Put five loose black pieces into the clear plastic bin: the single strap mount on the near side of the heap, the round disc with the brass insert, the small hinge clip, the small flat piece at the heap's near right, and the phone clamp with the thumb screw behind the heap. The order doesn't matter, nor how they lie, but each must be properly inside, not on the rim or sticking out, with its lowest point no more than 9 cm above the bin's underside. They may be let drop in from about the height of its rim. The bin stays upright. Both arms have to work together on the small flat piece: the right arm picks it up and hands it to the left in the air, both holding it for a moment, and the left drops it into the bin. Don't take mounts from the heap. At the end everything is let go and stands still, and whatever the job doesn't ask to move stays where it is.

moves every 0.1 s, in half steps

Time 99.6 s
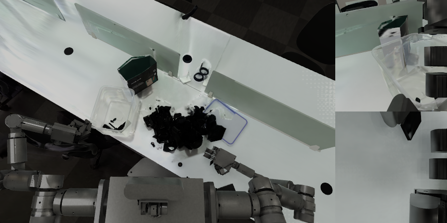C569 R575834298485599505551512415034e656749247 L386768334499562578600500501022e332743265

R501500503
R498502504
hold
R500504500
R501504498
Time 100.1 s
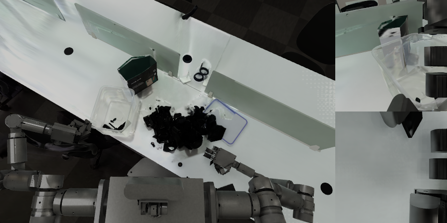C569 R575834299485599505551513415034e656750248 L386768334499562578600500501022e332743265

R502504496
R502504496
R501504498
R501504498
R503504497
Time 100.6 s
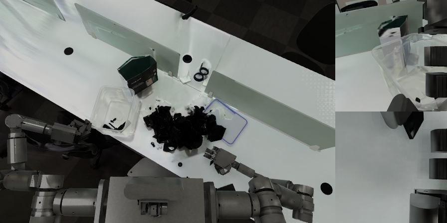C569 R575835298484599506551513415032e656750247 L386768334499562578600500501022e332743265

R503506497
R503506497
R503504497
R501504498500500500505
R500504500498500499505
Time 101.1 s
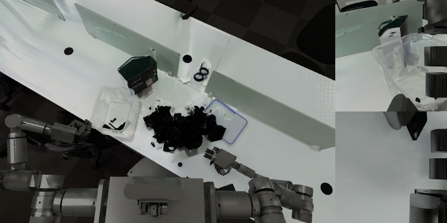C569 R576835298484598505551513415029e655750247 L386768334499562578600500501022e332743265

R500502500499500497505
R503502499501500498505
R503502499500500500505
R500502500500500500505
R500502500500500500505
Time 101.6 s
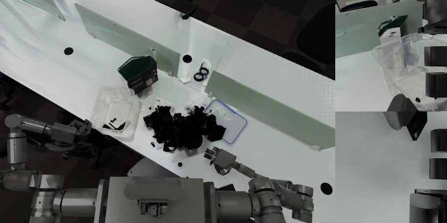C569 R576835298484599505551513415029e655750247 L386768334499562578600500501022e332743265

R501502498501500498505
R501502498501500498505
R500502500500500500505
R500502500500500500505
R503502499500500500505
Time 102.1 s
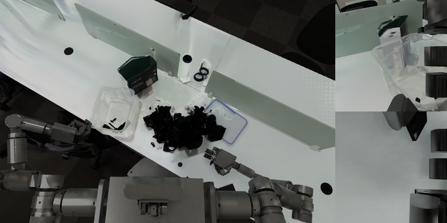C569 R576835298484599506551513415029e655750247 L386768334499562578600500501022e332743265

R502502501501500498505
R500502500499500497505
R501502498498500499505
R503502499500500500505
R500502500500500500505
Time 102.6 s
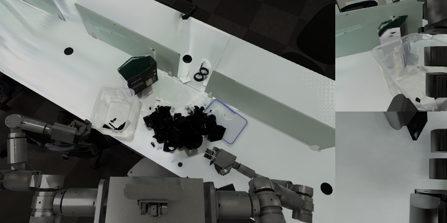C569 R576835298484599506551513415029e655750247 L386768334499562578600500501022e332743265

R500502500500500500505
R501502498501498498505
R501502498501498498505
R502502501500500500505
R502502501500500500505
R500502500501500498505
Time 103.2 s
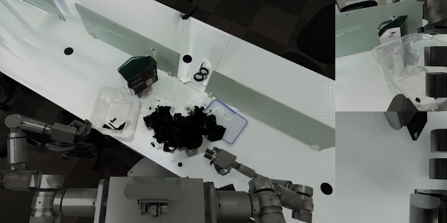C569 R576835298484599506552513415029e655750247 L386768334499562578600500501022e332743265

R500502500501500498505
R503502499500500500505
R501502498500500500505
R500502500498500499505
R502502501499500497505
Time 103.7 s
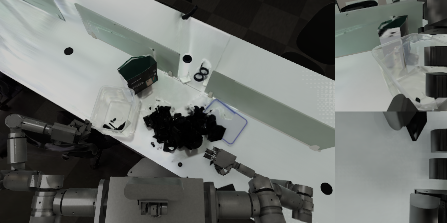C569 R575835298484599505552513415029e655750247 L386768334499562578600500501022e332743265

R503502499501500498505
R500502500500500500505
R500502500500500500505
R501502498500500500505
R500502500500500500505
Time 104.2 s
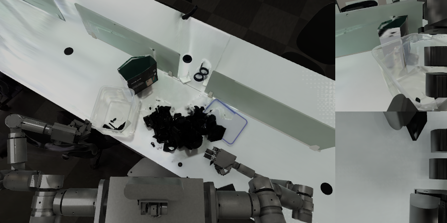C569 R576835298484599505552513415029e655750247 L386768334499562578600500501022e332743265

R502502501501500498506
R503502499501500498505
R501502498500500500505
R500502500500500500505
R500502500501500498505
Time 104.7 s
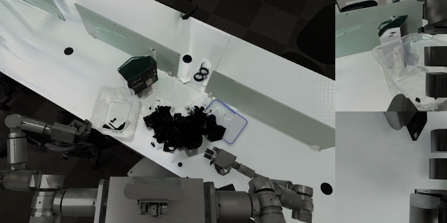C569 R575835298484599506552513415029e655751247 L386768334499562578600500501022e332743265

R502502501501500498505
R503502499498500499505
R501502498498500499505
R500502500501500498505
R500502500500500500505
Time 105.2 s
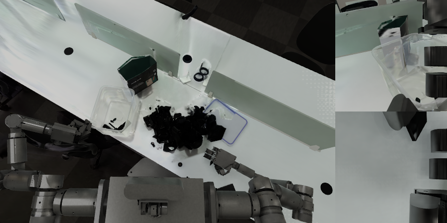C569 R575835298484599506552513415029e655750247 L386768334499562578600500501022e332743265

R501502498500500500505
R503504499499502497496
R503504499497504497500
R503506497494504498500
R503506497494504498500
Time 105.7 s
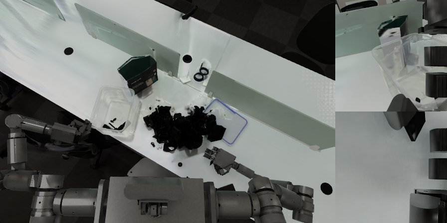C569 R575835298485599504549512414028e656750246 L386768334499562578600500501022e332743265

R503506497
R502506496
R503504499
R503504499
R501504498
R503504499
R503504499
R503504497
R503504497
R501504498
R500504500509500493500
R500502500518498488500
R501502498511498494500
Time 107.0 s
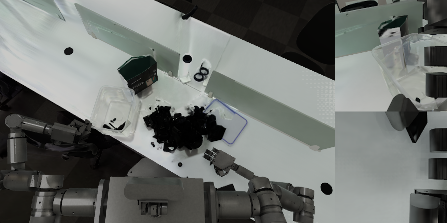C569 R575836297489599511550515415025e656750245 L386768334499562578600500501022e332743265

R503504499
hold
hold
hold
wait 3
R503504499501500498489
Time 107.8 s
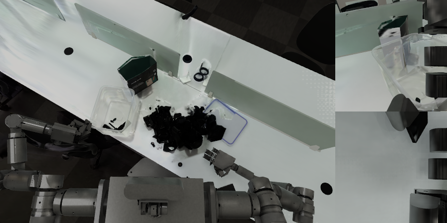C569 R575836297489599511550515415021e656750244 L386768334499562578600500501022e332743265

R503504499501500498489
R502504501
hold
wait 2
R501504498498500499494
R501504498498500499494
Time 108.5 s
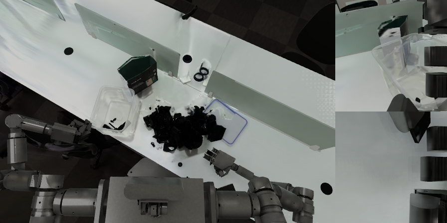C569 R575836297490599511550515415011e655751244 L386768334499562578600500501022e332743265

hold
R502502501501500498505
hold
hold
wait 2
R501498498
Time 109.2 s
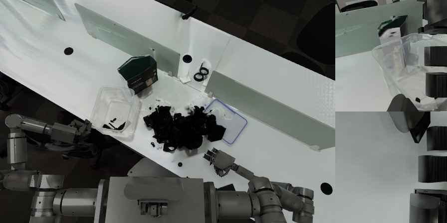C569 R575836297490599512550515415010e656750244 L386768334499562578600500501022e332743265

R501494498
R500486500
R500480500
R502488501
R500498500
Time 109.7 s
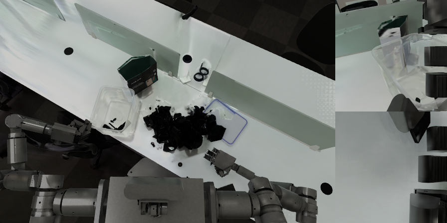C569 R576834297491599511550514415010e658747245 L386768334499562578600500501022e332743265

hold
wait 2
R499466502
R498430506
R495422511
R493424512
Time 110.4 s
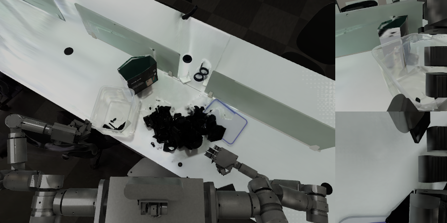C569 R575820299491599512550515415010e662737248 L386768334499562578600500501022e332743265

R488422519
R485422524
R481422529
R479424534
R487456521
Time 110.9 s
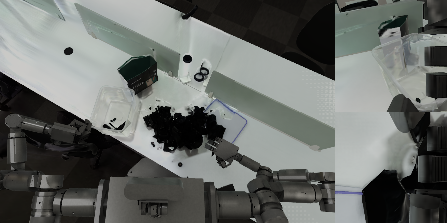C569 R570799307491599511550514415010e665721260 L386768334499562578600500501022e332743265

R497490503
hold
hold
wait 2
R501502503e500504496
R501502507501504503500e500512489
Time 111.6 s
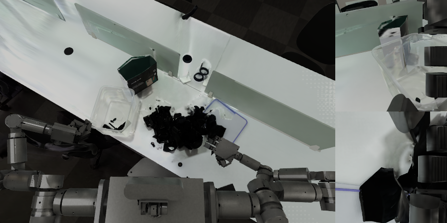C569 R570799307491599511550514415010e665721260 L386768334499562578600500501022e332743265

R501502513505508504500e500520485
R501504518506510502500e500528478
R500504522507512505500e497536471
R499508523508514508500e496548464
R498508530510518507500e490556461
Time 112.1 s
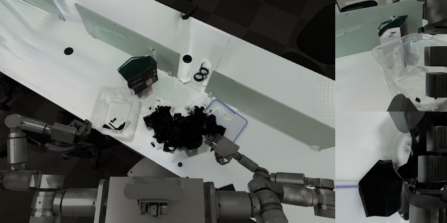C569 R570801313488598519539522411010e664730253 L386768334499562578600500501022e332743265

R494508534509520508500e484564456
R489510537509520510500e476572455
R484508539511522511500e467578455
R476506540510524513500e457582458
R468506539507524514500e446584459
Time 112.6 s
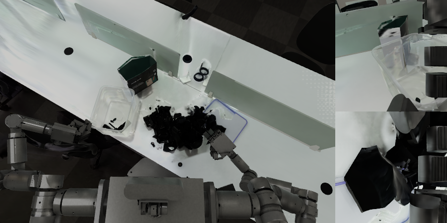C569 R566803323485594531518533407010e655750242 L386768334499562578600500501022e332743265

R460504542507524514500e434584466
R453498545508524517500e423584472
R444492546507522518500e412582478
R437486547507520518500e404574485
R427478549507520518500e394568494
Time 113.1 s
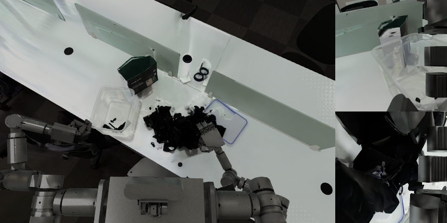C569 R552802335478589541493540409010e633771235 L386768334499562578600500501022e332743265

R421468549506520518500e389560501
R418458550505518519500e384550507
R413448550504514521500e382538513
R410436553504514521500e378528520
R412428549505512519500e381516525
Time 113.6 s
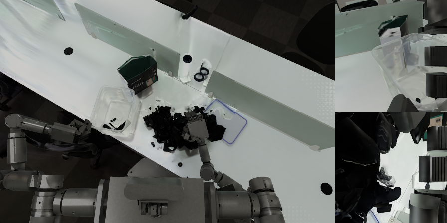C569 R530789348471582549472541413010e602782238 L386768334499562578600500501022e332743265

R412418548505510519500e382506526
R420414544505508519500e390496529
R426410542506508518500e396488530
R432406538506508516500e404482531
R440408533504506517500e416476529
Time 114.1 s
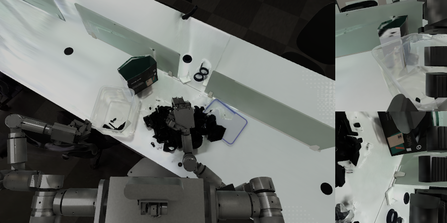C569 R509766360462575555459540418010e574781246 L386768334499562578600500501022e332743265

R449412528505504515500e426474525
R456418522505502513500e436474523
R466430518502502510500e447476517
R474442515503502508500e459478515
R481458509502502505500e471484512
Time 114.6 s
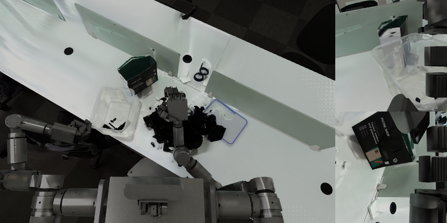C569 R500748365457569558453538420010e559775251 L386768334499562578600500501022e332743265

R490478504e484490506
R497490503e495496502
hold
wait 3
L505498504504502502500e501502503
L517494512514506504500e509506510
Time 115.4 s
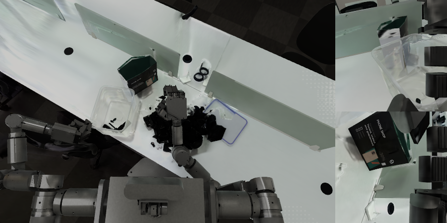C569 R499745365457569559453538420010e557774252 L387768335500560580600500499022e333744266

L535488526527514507500e517514520
L553482538538520512500e526516535
L568468549550524515500e533516545
L582452557560528517500e541514557
L594432560568532520500e550508567
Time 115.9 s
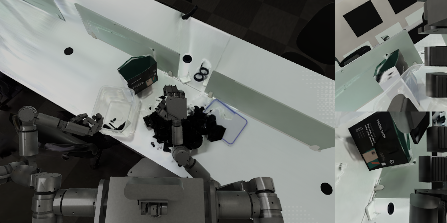C569 R499745365457569559453538420010e557774252 L405759347515520597596518481022e341747277

L601416558573532522500e554498573
L607396554580534525500e560488580
L608384544582532526500e562476579
L601376532580528525500e560468573
L596374519576526526500e558460568
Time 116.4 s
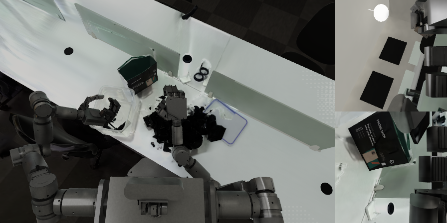C569 R499745365457569559453538420010e557774252 L433730358547458578581556482022e356743296

L581386508567522522500e552458557
L568402498556518517500e545464543
L550424495542510514500e534468532
L528456497525506508500e519480517
L510482498510502502500e508492508
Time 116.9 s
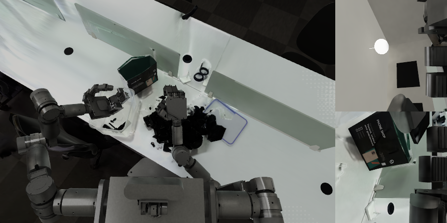C569 R499745365457569559453538420010e557774252 L447711358562440550571571498022e365735305

L501496498
hold
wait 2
L501500503e504498502
L508504508500502504500e509498504
L515510511503502508500e518500508
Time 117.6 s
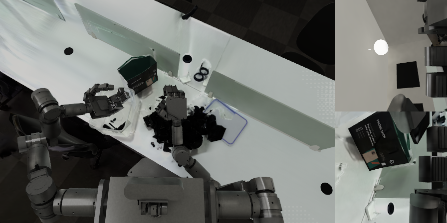C569 R499745365457569559453538420010e557774252 L448711359563440549569572499022e367735306

L523514516507502509500e527504509
L530520521507504514500e535502510
L536524524508504517500e542500514
L542530524508506521500e549500512
L547536522509508525500e554498512
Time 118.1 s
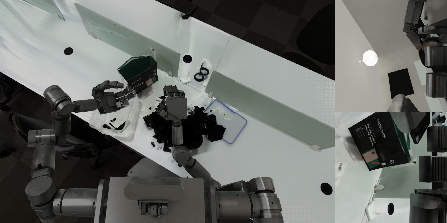C569 R499745365457569559453538420010e557774252 L457718365575448541557582501022e378735309

L550540519510508528500e558498512
L551544517513508531500e563496510
L555548513511512535500e567494507
L556548506511514540500e569490506
L552546500512514542500e568488503
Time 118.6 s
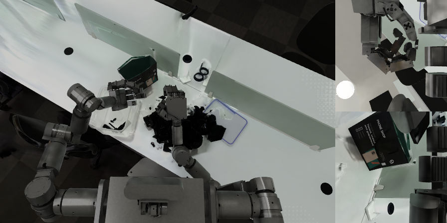C569 R499745365457569559453538420010e557774252 L472731368593473527526596506022e395733311

L546544498514512543500e568488498
L542540494516514544500e567486496
L537534490515514546500e566484493
L528528490514512545500e563482490
L524520489514512543500e559482488
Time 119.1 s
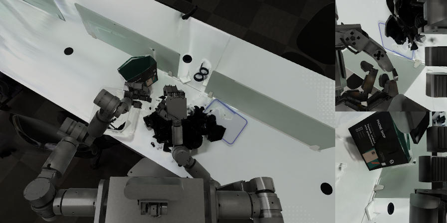C569 R499745365457569559453538420010e557774252 L481741365598512513485597519023e412729310

L518512488515510541500e553482488
L513506490514508539500e547484487
L511502489512508533500e543486486
L507496490512506527500e533490488
L503494493510504522500e526490489
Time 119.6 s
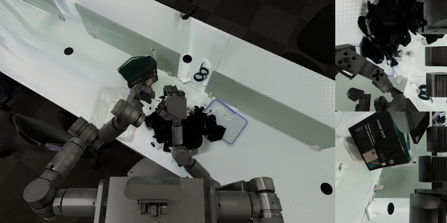C569 R499745365457569559453538420010e557774252 L484742363591541508458585532023e423726306

L502496494506502516500e520492493
L501498498504500510500e513494495
Le505498498
hold
hold
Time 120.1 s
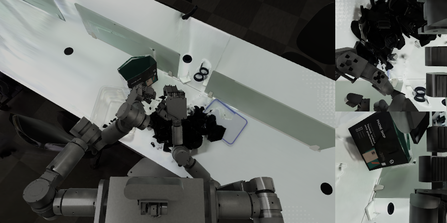C569 R499745365457569559453538420010e557774252 L484742362588547509453581534023e427724305

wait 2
L513504501497502501500e508496497
L536514502495506502500e524490490
L551524502494510504500e535488484
L541520500494508504500e528490486
L520508498e514494493
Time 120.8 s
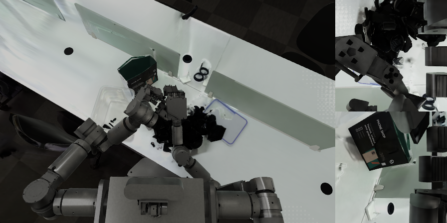C569 R499745365457569559453538420010e557774252 L493746362587550502452582533023e432722303

L504502500
hold
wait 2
L500498500500500500483
L500498500500500500483
L500500500500500500506
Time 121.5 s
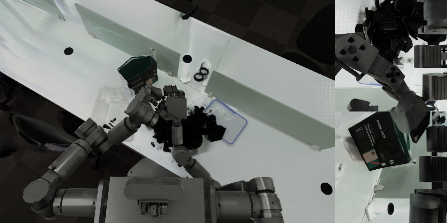C569 R499745365457568558453538420010e557774252 L493746362587550502452582533003e432722303

L500500500500500500506e508512492
L500500500500500500506e508512492
L500502500500500500506
L500498500500500500506
L500498500500500500506
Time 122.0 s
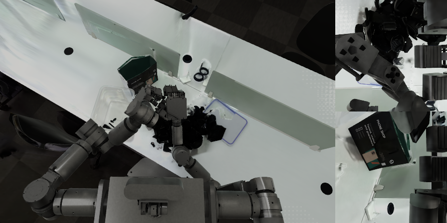C569 R499745365457569559453538420009e557774252 L493746362586550502452581533003e433723302

L500500500500500500506
L500500500500500500506
L500500500500500500506
L500500500500500500506
L500500500500500500506
L500500500500500500506
L500500500500500500506
L500500500500500500506
L500500500500500500506
L500500500500500500506
L500500500500500500506
L500500500500500500506
L500500500500500500506
L500500500500500500506
L500500500500500500506
L500500500500500500506
L500500500500500500506
L500500500500500500506
L500500500500500500506
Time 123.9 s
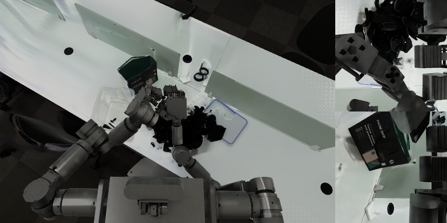C569 R499745365457569559453538420009e557774252 L493746362586550502452581533003e433723302

R500500500502500501540 L500500500500500500506
R500500500502500501540 L500500500500500500506
R500500500500500500525 L500500500500500500506
R500500500499500502511 L500500500500500500506
R500500500500500500505 L500500500500500500506
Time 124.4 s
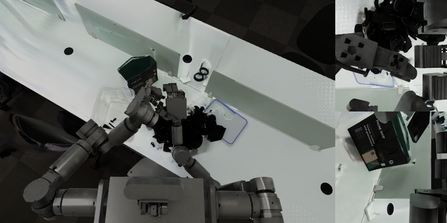C569 R499745365456568559453538421053e558774252 L493746362586550502452581533003e432724302

L500500500500500500506
L500500500500500500506
L500500500500500500506
L500500500500500500506
L500500500500500500506
L500500500500500500506
L500500500500500500506
L468516519507498509506e485516505
L389558562519496536506e446550514
L302602588529494569506e402586517
L253616575533498592506e371606506
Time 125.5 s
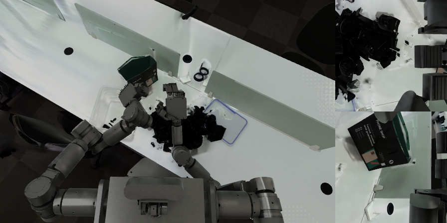C569 R499745365457568559453538421053e558774252 L463761375563577514426552543003e420735304

L258608538526506598506e360602486
L303586503516508585506e374582475
L383550489508506553506e421548477
L457520493502504520506e468518489
L492504499500502504506
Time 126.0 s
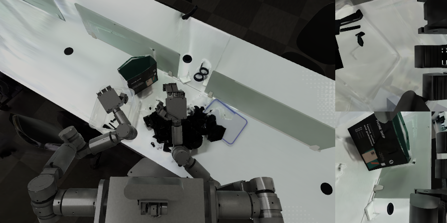C569 R499745365457568559453538421053e558774252 L428776377517596521414504551003e397751300

L500500500500500500506
L500500500500500500506
L500500500500500500506
L500500500500500500540
L500498500500500500540
L500500500500500500518
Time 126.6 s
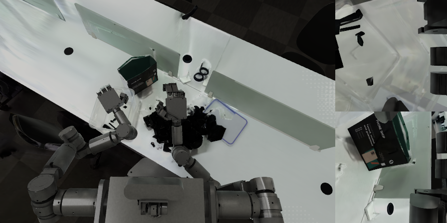C569 R499745365457568559453538421053e558774252 L429776377517596521414504551038e397751300

L500500500500500500506
hold
hold
hold
hold
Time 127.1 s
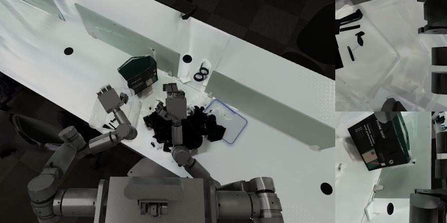C569 R499745365457568559453538421053e558774252 L429776377517596521414504551040e396751300

L506498502502504501500e496502498
L519496506510518502500e482510492
L542494505520534504500e461518485
L567498490523550503500e446522479
L593508461523566503500e432526471
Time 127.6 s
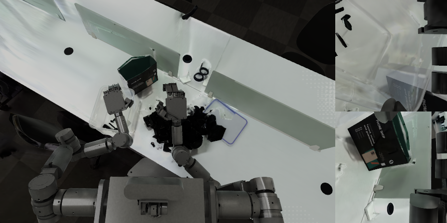C569 R499745365457568559453538421053e558774252 L441774376524593529434494575041e388754296

L609518422518574503500e426524464
L613528383509576499500e425520462
L610536349502578496500e426514460
L593534331495572496500e432508460
L570528336491562496500e445504466
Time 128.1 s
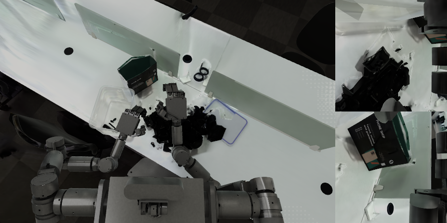C569 R499745365457568559453538421053e558774252 L469782340542590509497491600041e370759287

L546518365492546494500e457500473
L523512416493526497500e477500484
L507504468497510501500e490498493
L501500494
hold
